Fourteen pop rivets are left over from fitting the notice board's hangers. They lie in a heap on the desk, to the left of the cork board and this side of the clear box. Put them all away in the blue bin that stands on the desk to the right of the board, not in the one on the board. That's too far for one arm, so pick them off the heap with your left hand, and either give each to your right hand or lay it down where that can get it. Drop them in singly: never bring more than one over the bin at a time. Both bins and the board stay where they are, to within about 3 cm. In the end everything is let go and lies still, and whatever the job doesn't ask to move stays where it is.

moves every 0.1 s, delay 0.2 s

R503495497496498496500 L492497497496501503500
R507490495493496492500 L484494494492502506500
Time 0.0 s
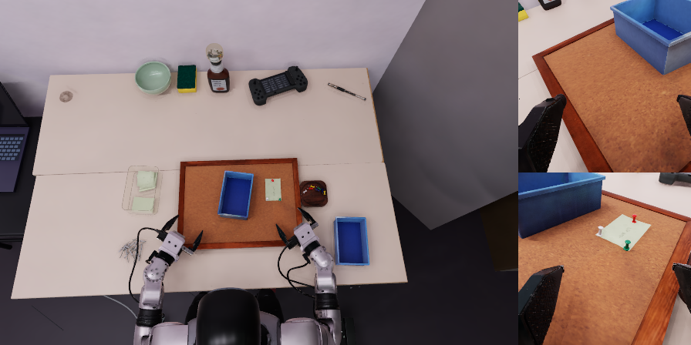C569 R523768316446524581581490557082e547751232 L449763308544530585585517450082e428750224

R509486493489495488500 L479491492488503509500
R510485492487494487500 L478490492486503510500
R510485492486494486500 L477489492485503511500
R511486491486494486500 L475490492484503511500
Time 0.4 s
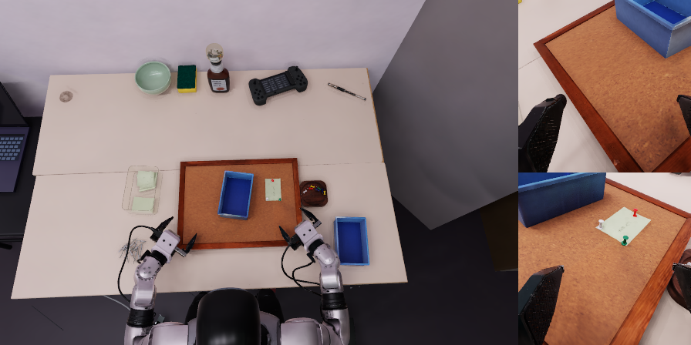C569 R525765314445538575576486563082e552747234 L444762306544543579582517445082e423746225

R512488490486495486500 L474491492484502510500
R513488489486495486500 L474492492485502510500
R514489488486495485500 L473493492485501510500
R514491486485495485500 L472494492485501511500
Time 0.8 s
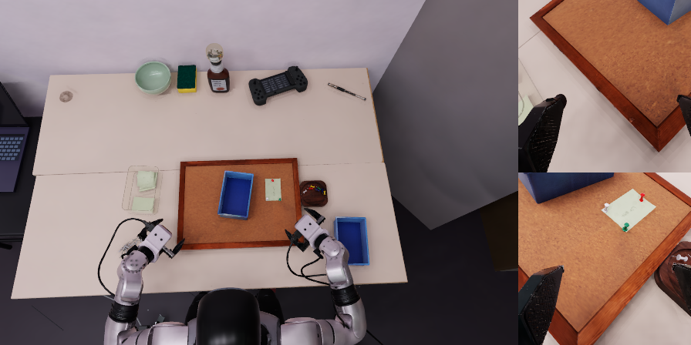C569 R528760311448559562567483572082e560739239 L436760303541563566576517437082e414738230

R514494484485495485500 L471495492485501511500
R515495484485495486500 L471497492484502511500
R515496484485495485500 L471498492485502511500
R515497484486495485500 L471498492485502511500
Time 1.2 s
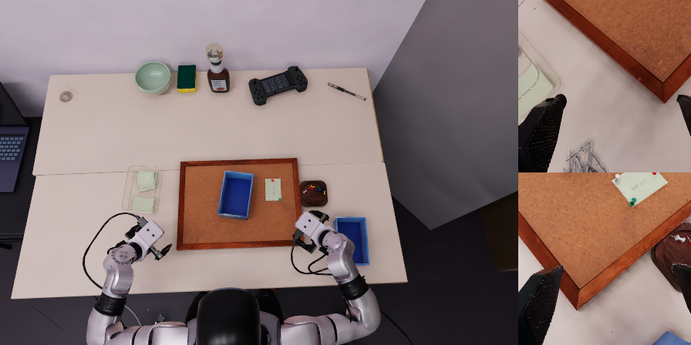C569 R532757306457577547557483581082e565728245 L428758299533580550571514431082e408727234

R516500483486496485500 L471499492485502512500
R516501483486496485500 L469500493486502513500
R517501484486496484500 L468503492485502513500
R518502484486496484500 L468504492485501513500
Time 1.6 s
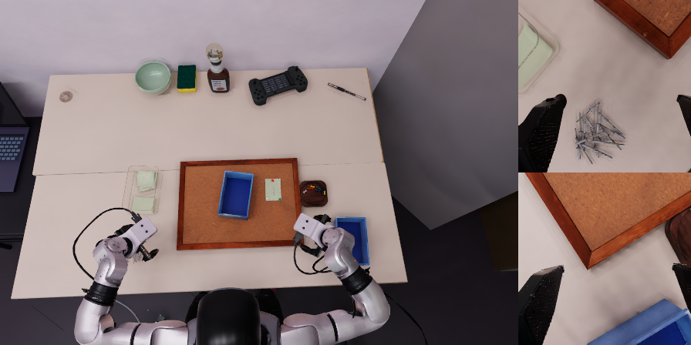C569 R536755300469590529546488588082e567718249 L419758295524592531566508425082e406717238

R514503489491498489500 L476501495491500509500
R513504490492499490500 L477502494492500509500
R512502491493499490500 L478499496492500509500
R513499493494498489500 L477498498493500509500
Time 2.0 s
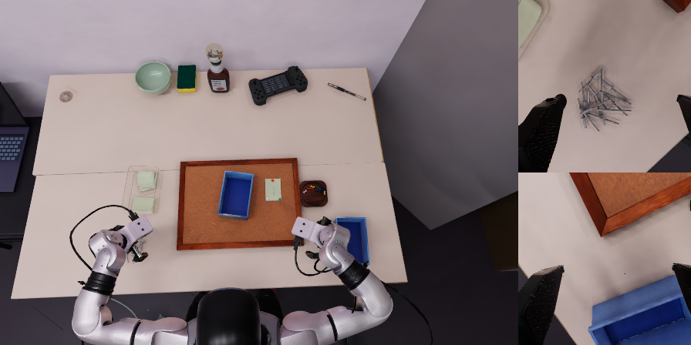C569 R540756295482597513538494592082e566712252 L412761292515598515562502421082e406713243

R511500496496500492500 L481498498495499507500
R510500498497501494500 L485498498497499505500e501491503
R509499498498501495500 L487497501498500505500e501490504
R508498499498500495500e499489501 L487497499498499504500
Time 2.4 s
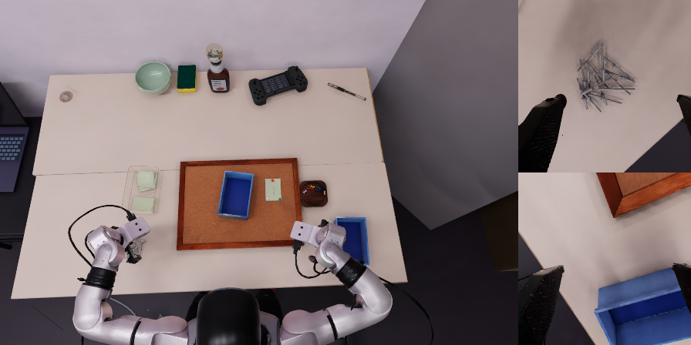C569 R542757291492600504533499594082e566709253 L407762290507600504559499420082e407712245

R508498499499500495500e499488501 L486498499497499504500
R507500496497501495500 L485496500498499504500
R507502495497501496500 L485495502499499505500
R506499501500502497500 L490496502500499503500
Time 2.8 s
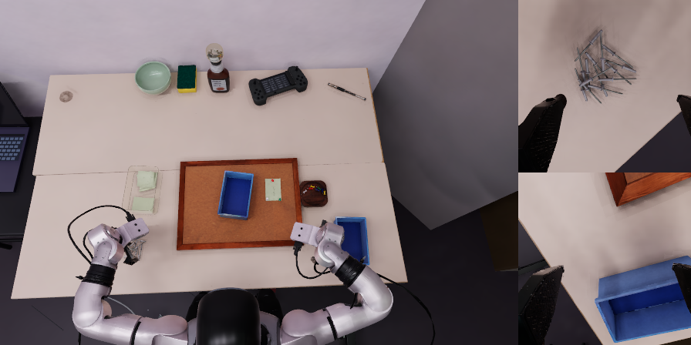C569 R543757290497600501531500595082e565707254 L405763289505600499558497419082e407710246

R505497503 L493495504502498502500
R504496505502502499500 L494494505503498502500
R503496505502502499500 L495493505503498502500
R504496506503502499500 L495494505503498502500
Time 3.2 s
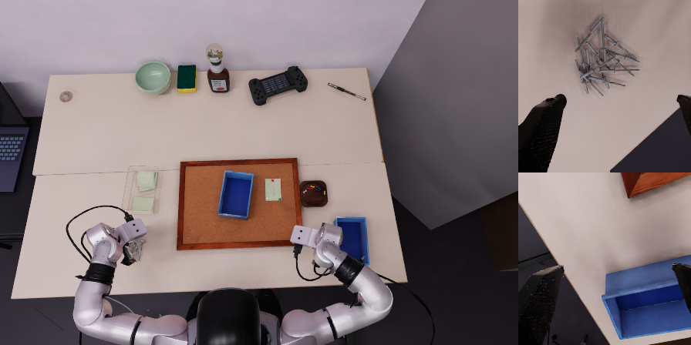C569 R544758288499600497530503595082e565707254 L403763288503600496558495419082e407710247

R504496506503502499500 L495494505503498502500
R503497505 L495494504503499501500
R502498504 L496495503
R501498503 L498497502
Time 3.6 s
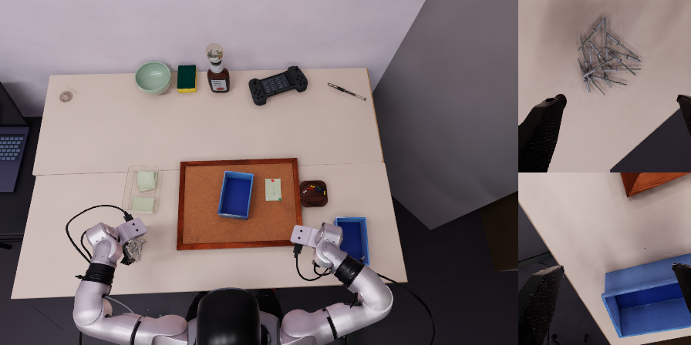C569 R544758288500600498531502595082e565707254 L403763288502600497559497419082e407710247

hold
hold
hold
hold
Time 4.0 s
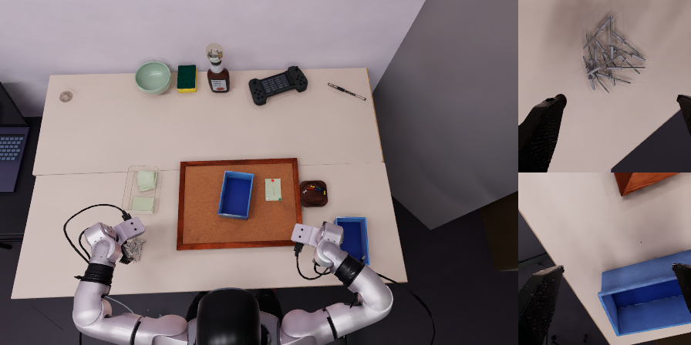C569 R545757289500600499531501595082e565707254 L402762289501600499559498419082e407709247

Le501486503
Le504472506
L500505494497499499500e507465508
L499514487493498499500e510467510
L494514483493496499500e509474508
L490513482495494500500
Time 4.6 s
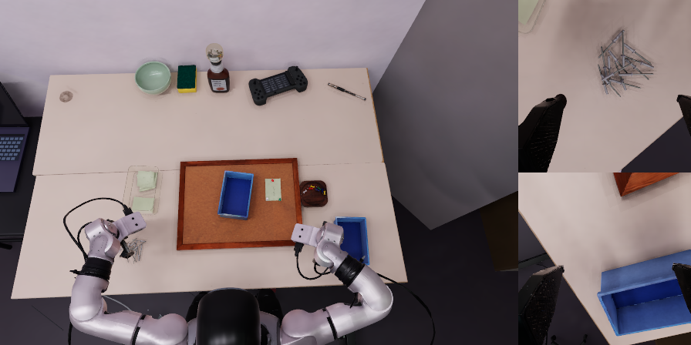C569 R545757289500600499531501595082e565706254 L404758293500600504556503417082e409701249

L492510487498494499500
L498502500503496498500
L501497506504498499500
L500496506504499500500
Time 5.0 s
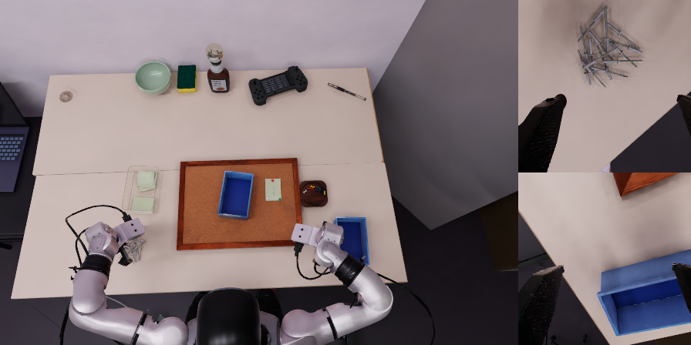C569 R545757289500600499531501595082e565706254 L401762287500600495558496419082e410696251

L498496503
L499498501
L499499499
hold
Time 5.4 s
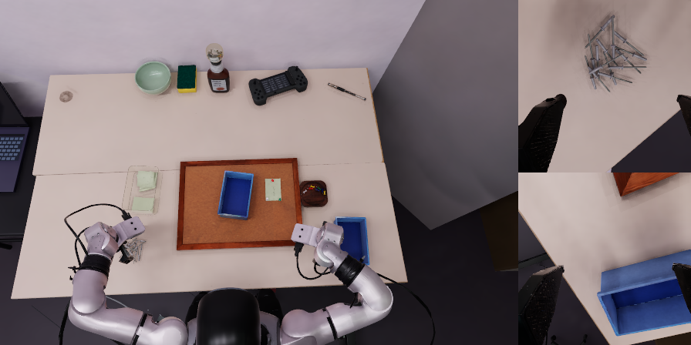C569 R545757289500600499531501595082e565706254 L402761289501600499559499419082e411695251

hold
Re498485500
Re495471501
R500506492496501501500e492464501
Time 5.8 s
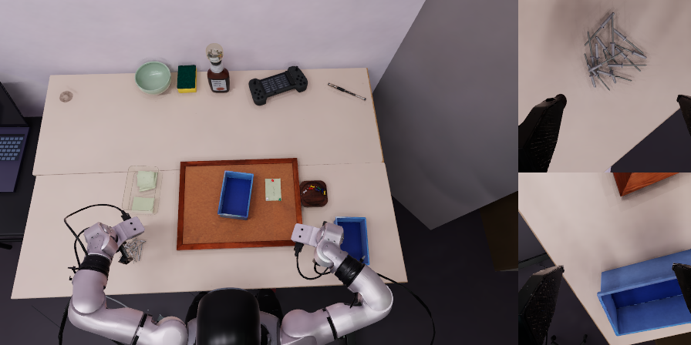C569 R545756290501600501531499595082e565705254 L401761289500600499559499420082e411695251

R502513486492502501500e491468501
R505515484492504501500
R506514486494505501500
R502507494499504502500
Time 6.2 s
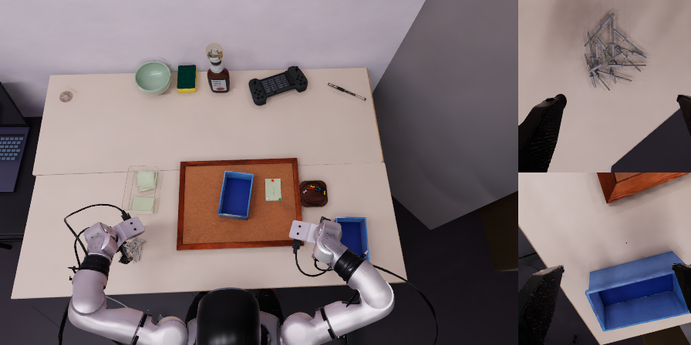C569 R544755291502600501528499596082e562695255 L402761289500600499559499419082e411695251

R498499502502502502500
R498498502
hold
hold
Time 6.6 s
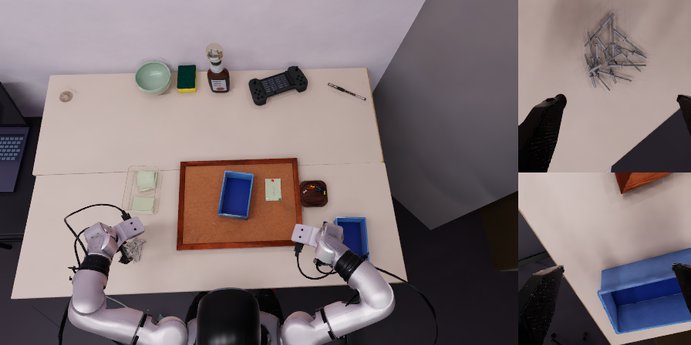C569 R545757289501600499531501595082e562694255 L402761289500600499559499419082e411695251

hold
hold
hold
hold
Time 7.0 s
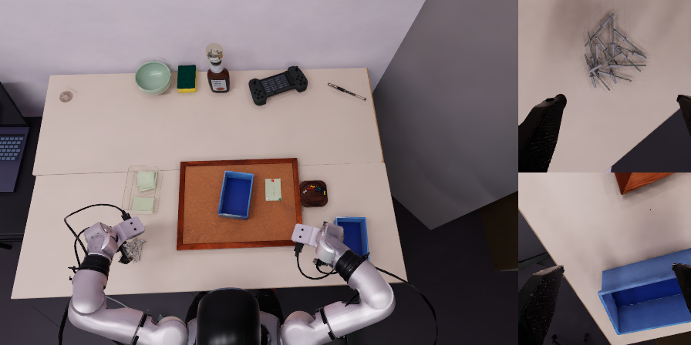C569 R545757289501600499532501595082e562693255 L402761289500600499559499419082e411695251

R500500501500477500460 L499501500500506500460
R500500501500455500460 L499502499500512500460
R501500501501439499460 L497503499500518500460
R500501499500435499468 L496503497499520500462
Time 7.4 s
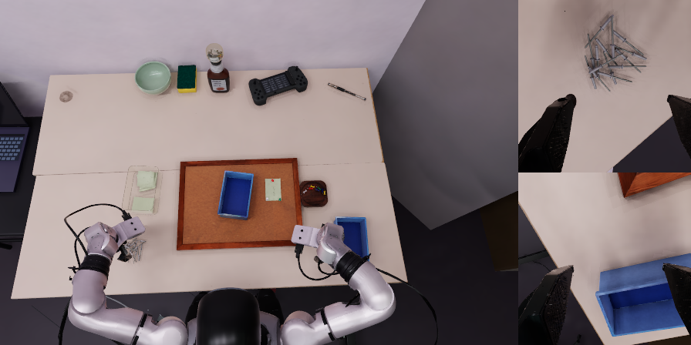C569 R545757289499600500511500599048e563693253 L402761290501600500554499416048e411695250

R501501499500434499480 L496504497499521500475
R501501498500434498493 L496503497499522501490
R502501497500434498500 L496504497499522501500
R502501497499435499500 L495504497499522500500
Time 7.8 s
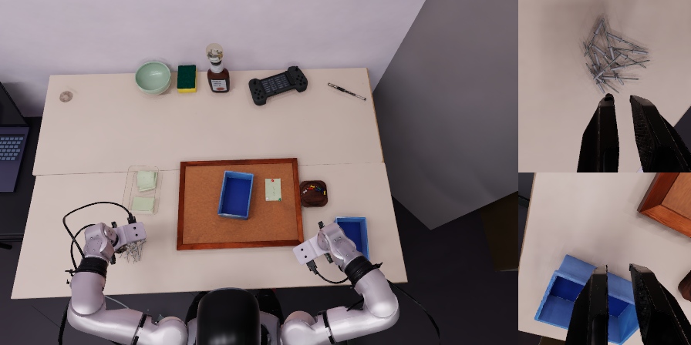C569 R545757289500600501438499578016e564694251 L402762289501600500531499405010e410696250

R501500497499457499500 L495504497499522500500
R501500498499480499500 L496503497499522500500
R500500499500495500500 L497503497499522501500
L497504497499522501500
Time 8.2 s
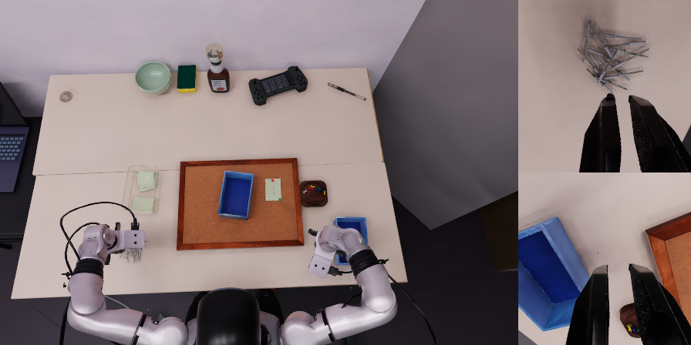C569 R546757289501600500406501533016e563694253 L400763289501600499505499400010e410696250

L497504497499522500500
L496504497499522500500
L496504497499522500500
L497503497499522500500
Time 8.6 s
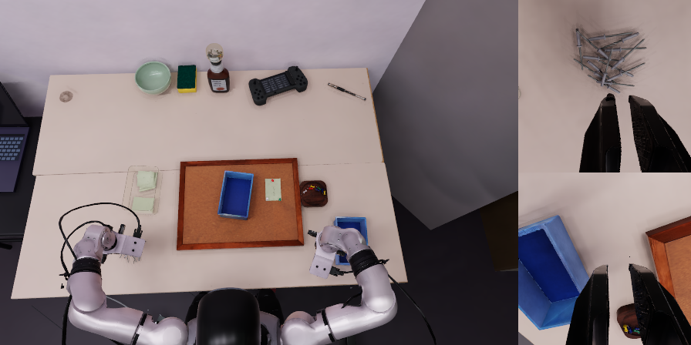C569 R546757289501600500405501532016e563694253 L400764289501600499481499402010e410697250

L497503497499522500500
L496503497500522500500
L496503497500522500500
L496503496499521501500
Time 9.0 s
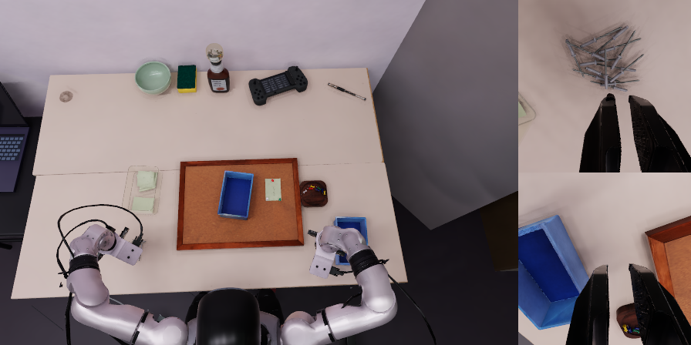C569 R546757289501600500405501532016e563694253 L399765289501600499455499411010e411699253

L496503496499521501500
L496504495499521501500
L495504495498521501500
L494503494498521501500
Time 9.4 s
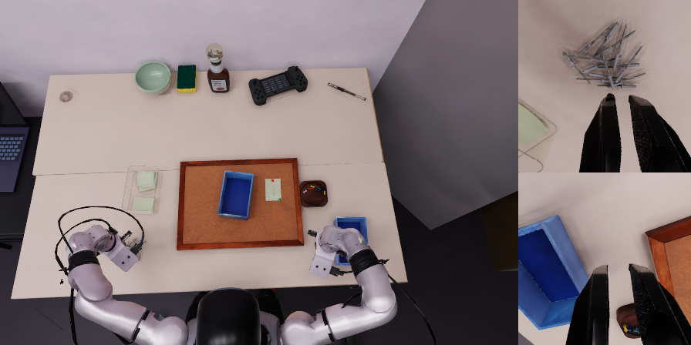C569 R546757289501600500405501532016e563694253 L399766290501600500433501426010e412700256

L493503494498521501500
L493503493498521501500
L493504494498520502500
L493504493497518502500
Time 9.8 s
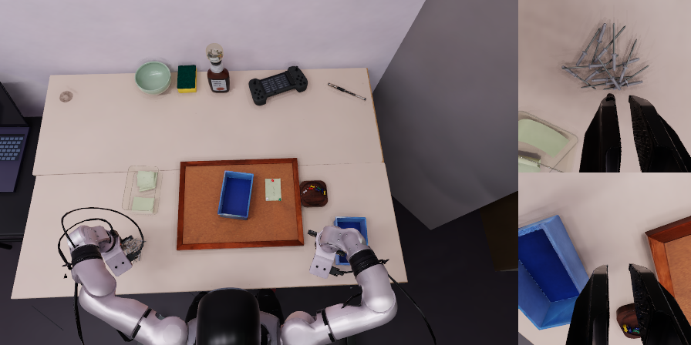C569 R546757289501600500405501532016e563694253 L399766290502600501415502447010e413701258

L495503495498511502500
L495501497499505502500
L497500498
L496500498
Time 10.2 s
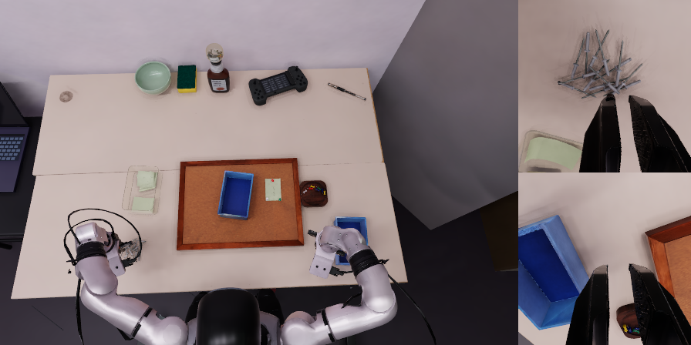C569 R546757289501600500405501532016e563694253 L398768289501600499407501464010e414701259

L496500498
L496500498
L497500497
L498500498
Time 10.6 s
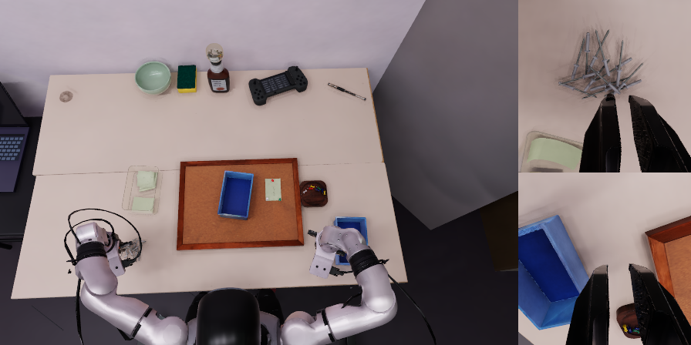C569 R546757289501600500405501532016e563694253 L398768289501600499406501465010e414701259

hold
hold
hold
hold
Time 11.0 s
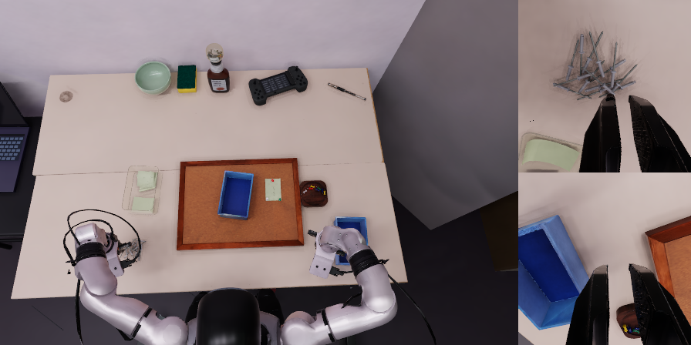C569 R546757289501600500405501532016e563694253 L397768288500600499407499464010e413700258

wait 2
L502503493500502500500
L505506486500504500500
L507513486500504499500
L509520490500504499500
L506525495
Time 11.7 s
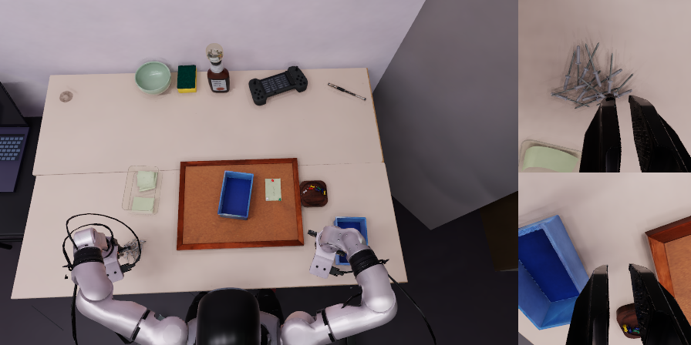C569 R546757289501600500405501532016e563694253 L397769285500600498406499466010e412700256

L502527497
L500522499
L500516501
L499509501
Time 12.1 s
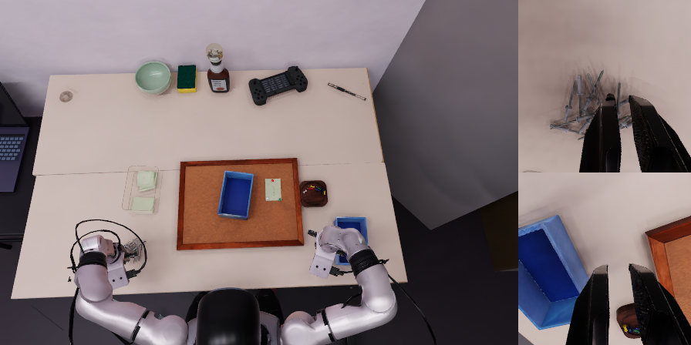C569 R546757289501600500405501532016e563694253 L399777283500600498405499469010e411702255

L499506499
L499503498
L499502498
L500501498499500500491
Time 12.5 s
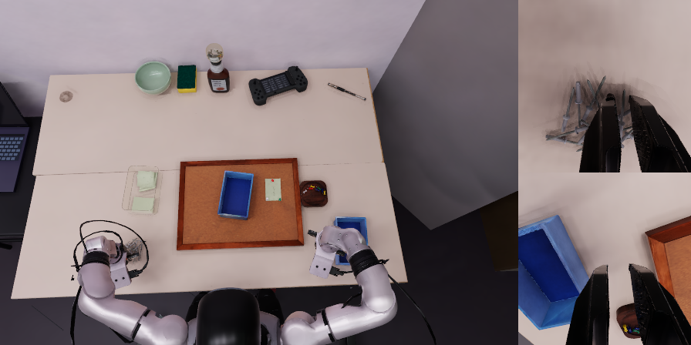C569 R546757289501600500405501532016e563694253 L399780283500600499405500469010e411704256

L500501498499500500490
L499498498
L500495498
L500485498
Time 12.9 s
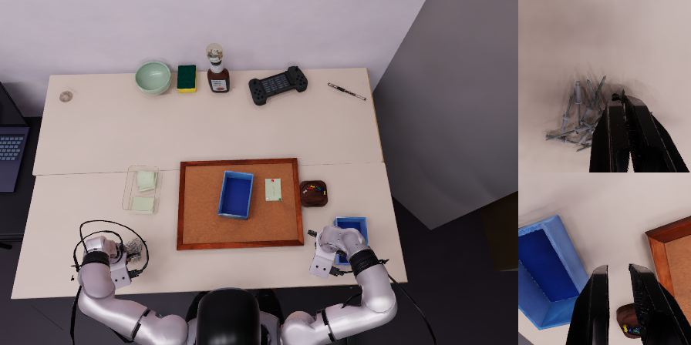C569 R546757289501600500405501532016e563694253 L399780283500600499405500469002e411704256

L499475499
L500470498
L500470498
L501481497
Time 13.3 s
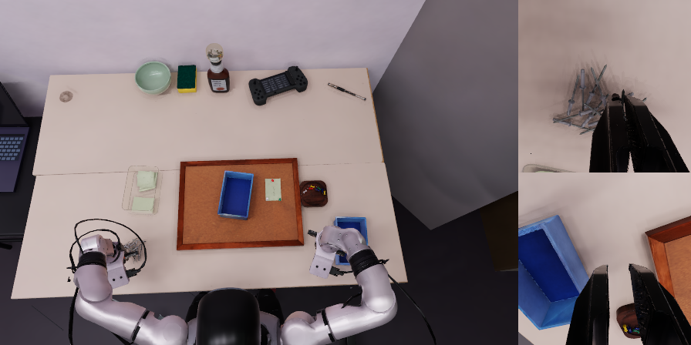C569 R546757289501600500405501532016e563694253 L399774283501600500405500468002e411701254

L500492497
L500498498
hold
L500499501
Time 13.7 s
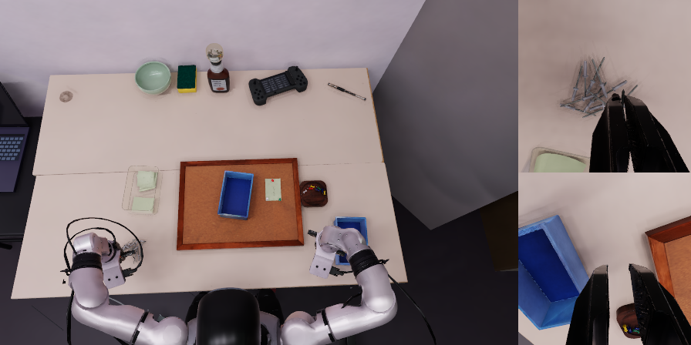C569 R546757289501600500405501532016e563694253 L399768283501600498405500468002e411698253

L500499502
L500499501
hold
hold
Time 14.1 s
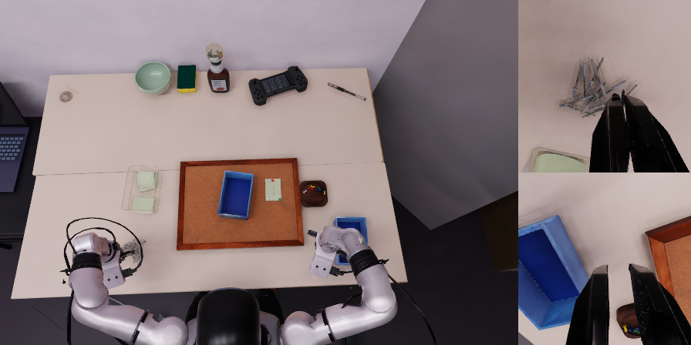C569 R546757289501600500405501532016e563694253 L399768283500600498405500469002e411698252

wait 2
L514500498500498500498
L528501496
L542501496501496498498
L546502496501496498498
L546502494500496498498
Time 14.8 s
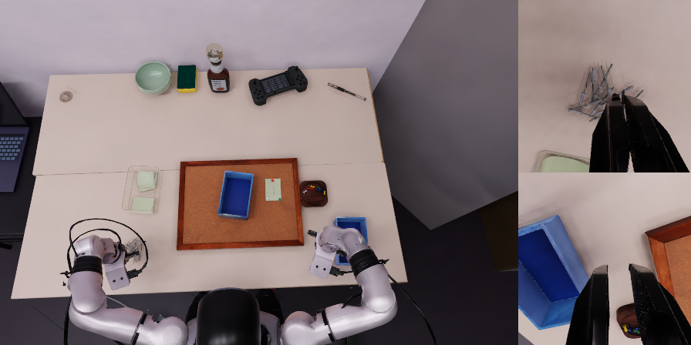C569 R546757289501600500405501532016e563694253 L404768282498600498406498467002e410697250

L545502494499496498498
L545502494499496498498
L544502493500496498498
L545502493500496499498
